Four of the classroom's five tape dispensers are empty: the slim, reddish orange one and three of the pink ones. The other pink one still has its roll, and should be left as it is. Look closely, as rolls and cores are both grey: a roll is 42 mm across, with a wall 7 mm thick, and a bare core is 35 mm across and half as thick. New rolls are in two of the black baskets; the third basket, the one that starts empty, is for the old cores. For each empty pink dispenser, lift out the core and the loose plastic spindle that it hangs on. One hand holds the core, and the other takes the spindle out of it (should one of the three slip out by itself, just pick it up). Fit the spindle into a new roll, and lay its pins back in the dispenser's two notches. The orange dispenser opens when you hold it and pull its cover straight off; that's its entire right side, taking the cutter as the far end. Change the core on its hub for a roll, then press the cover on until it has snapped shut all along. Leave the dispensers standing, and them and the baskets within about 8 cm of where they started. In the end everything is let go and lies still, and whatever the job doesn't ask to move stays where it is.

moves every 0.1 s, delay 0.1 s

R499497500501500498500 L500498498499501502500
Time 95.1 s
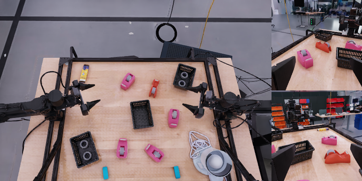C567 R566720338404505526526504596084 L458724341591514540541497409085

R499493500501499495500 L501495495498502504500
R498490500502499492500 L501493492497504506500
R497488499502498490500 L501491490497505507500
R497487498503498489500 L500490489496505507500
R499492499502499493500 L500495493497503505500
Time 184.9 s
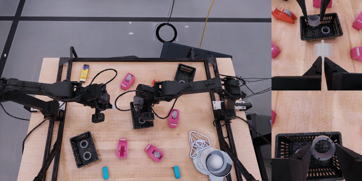C567 R509737328454589498488495599034 L477722322564577503502501400003

R505506502500499489490
R507507502499499488490
R505504500499499493490
R503502500500500495490
R503504501500500494490
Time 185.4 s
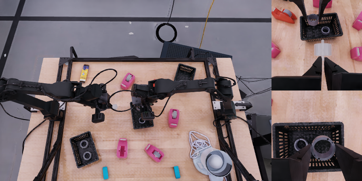C567 R511740328469595497486498599034 L477722322564577503502501400003

R504504501500499493490
R504504501500499493490
R503503501500500495490
R502502500500500496490
R502503500499500496490
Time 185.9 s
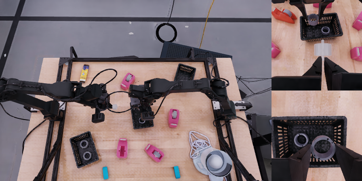C567 R513742329479598497485500599034 L477722322564577503502501400003

R501502500
hold
hold
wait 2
R500506500
R500511500500499500490
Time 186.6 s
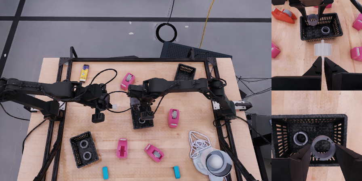C567 R513742329482598497485501599034 L477722322564577503502501400003

R500522500
R500529499
R499530500
R499526500
R500521500
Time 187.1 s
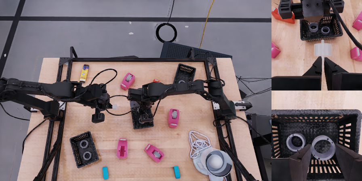C567 R513754329482598497484501599034 L477722322564577503502501400003

R500517500
R499511500
R500507500
R500503500500500501514
R500501500500500501508
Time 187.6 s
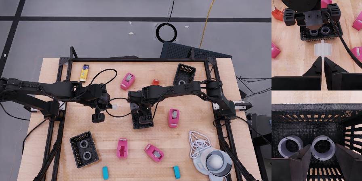C567 R513760329482598497484501599035 L477722322564576503502501400003

R500500501501500500506
hold
hold
hold
R500495500
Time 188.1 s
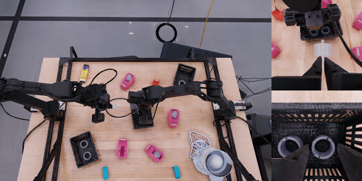C567 R513760329481598497484500599042 L477722322564576503502501400003

R500491500
R501480500
R501472500
R500467500
R501469500
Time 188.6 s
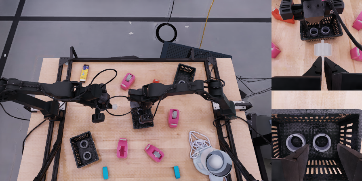C567 R513752329482598497484500599042 L477722322564576503502501400003

R501477499500500500506
R501486500500500500506
R500494500
R500497500
hold
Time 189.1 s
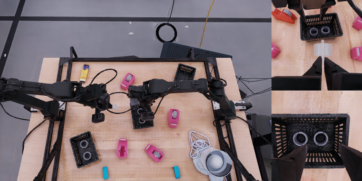C567 R513744329481598497484500599047 L477722322564577503502501400003

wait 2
R501500501500501500500
R504499507499505500500
R509499514499511499500
R514499521499518498500
R518499526499523498500
R523500531498527498500
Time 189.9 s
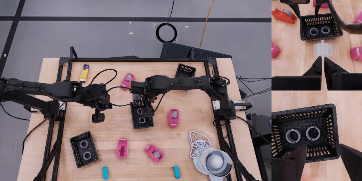C567 R517743335483598499502501600047 L477722322564577503502501400003

R527499534498530498500
R532499535498534498500
R536499536499536498500
R540500536499538499500
R542501534499539499500
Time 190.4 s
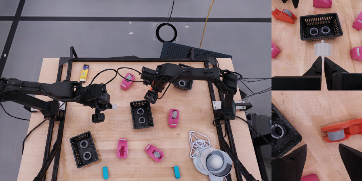C567 R533742353488599506556502583047 L477722322564577503502501400003

R544502531499540499500
R545502528500540499500
R546503524500539499500
R545503520500537500500
R542504517501535500500
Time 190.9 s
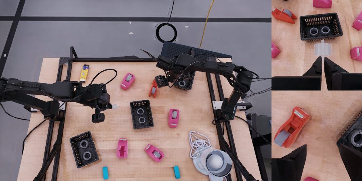C567 R556743368496599513596500529047 L477722322564577503502501400003

R539504513501532500500
R535504510501529500500
R530503507501524500500
R525503505501520500500
R518503503501515501500
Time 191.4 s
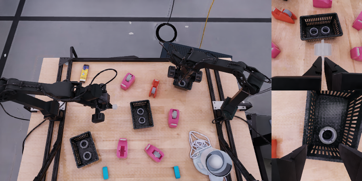C567 R574744373504599516598500479047 L477722322564577503502501400003

R511502501501509501500
R504501500501503500500
hold
hold
hold
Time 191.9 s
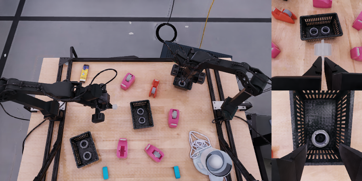C567 R578745374505598517595500469047 L477722322564577503502501400003

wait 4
R500506500
R500513500
R500521500
R500527500
R500527500
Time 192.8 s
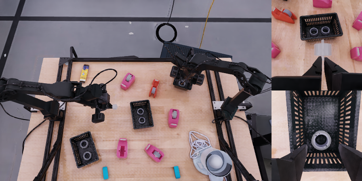C567 R578751374505598517595501469047 L477722322564577503502501400003

R500524500
R501519499
R500515499
R501510500
R500506500
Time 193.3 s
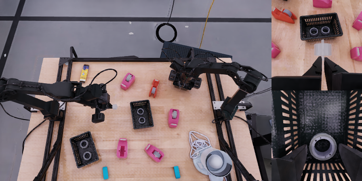C567 R578760374505598517595501469047 L477722322564577503502501400003

R500503500
hold
R501500500499500500460
R501500500499500500460
R501500500500500500460
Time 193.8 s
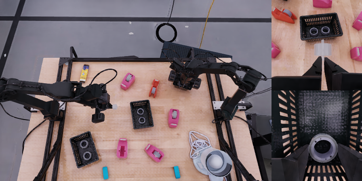C567 R578762374505599516595501469042 L477722322564577503502501400003

R500500500500500500460
R500501499500500500460
R500496500
R501492500
R500482500
R500474500
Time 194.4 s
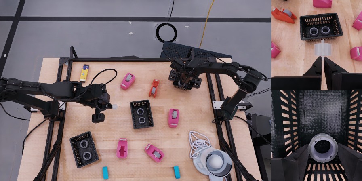C567 R578759374505599516595501469042 L477722322564577503502501400003

R501467499
R501463500
R500466500
R500470500
R500480500
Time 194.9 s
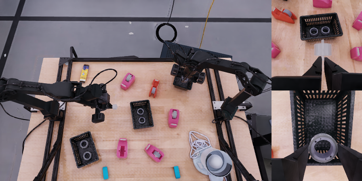C567 R578743374505599516595501469042 L477722322564577503502501400003

R501488500
R501495500
R500497499
hold
hold
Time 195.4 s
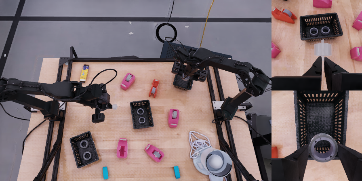C567 R578739374505599516595500469042 L477722322564577503502501400003

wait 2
R499501500
R494502502501498501490
R488503503502495503490
R483504503503493504490
R478506504504490505490
R472507504505488506490
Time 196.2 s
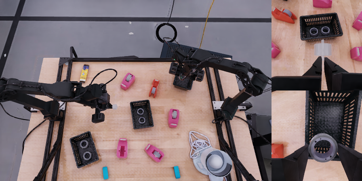C567 R572740375499598520597506476042 L477722322564577503502501400003

R467507503506486508490
R463507502507484509490
R459507501508482509490
R456505499509481510490
R454503496510480511490
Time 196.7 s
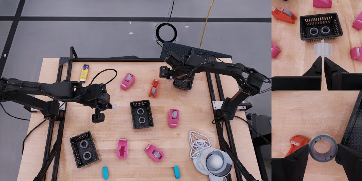C567 R554743376478594528598522504042 L477722322564577503502501400003

R451501493511479511490
R451500490512479511490
R451497487513479512490
R452495484514478513490
R452492479515478514490
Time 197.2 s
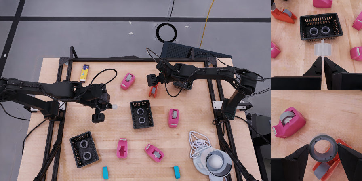C567 R529743372449580532582536544042 L477722322564577503502501400003

R455490475516479513490
R458488472516480514490
R462486470516480514490
R466485468516481514490
R470483466517482514490
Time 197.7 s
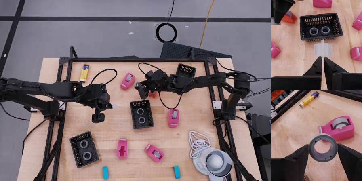C567 R507737358421555526550536579042 L477722322564577503502501400003

R474483465516484514490
R478481465516485515490
R483482465515486514490
R488482467514488514490
R492484468513490513490
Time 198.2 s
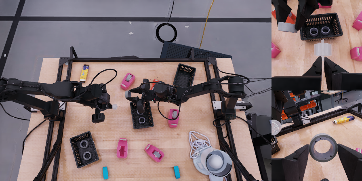C567 R495728340405527513519521596042 L477722322564577503502501400003

R494484471512491512490
R496487473510492510490
R498488477509494509490
R500490480508495508490
R501492485506496507490
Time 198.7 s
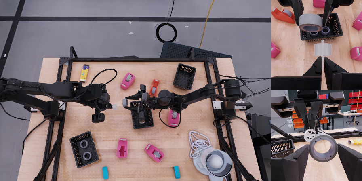C567 R493720327400507502502505600042 L477722322564577503502501400003

R501495488504497505490
R501498493503498503490
R501501498
R500502500
hold
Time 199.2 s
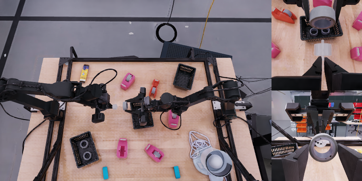C567 R493717323400500498498499600042 L477722322564577503502501400003

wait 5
L502500500
L504499501
L506497501
L506498500
L506498500
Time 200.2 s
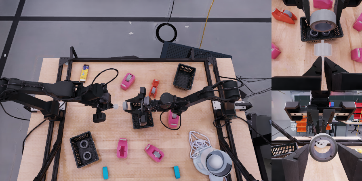C567 R493718323400500498498499600042 L478722322564577503503501400003

L506498500
L505498499
L504498500
L505498500500500501497
L505498500
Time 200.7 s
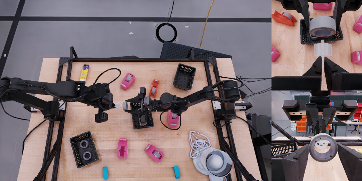C567 R493718323400500498498499600042 L480721322564577503503501400003

L505498499
L504498500
L504499500
L505499500
L505498500
